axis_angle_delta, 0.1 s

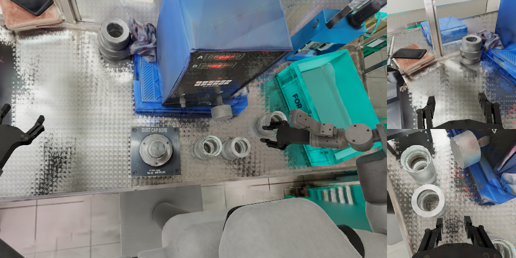R 292 -235 154, 22 59 -78, 94 -35 1, 35. L 361 436 188, 90 -35 -27, -37 -93 -2, 72. Camera 172 203 866, 19 -27 -94, -9 -96 25

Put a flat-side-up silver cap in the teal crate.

right position: -1.3 1.7 0.1; rotation: 0.01 0.02 1.00 6.4; gripper: 3.4
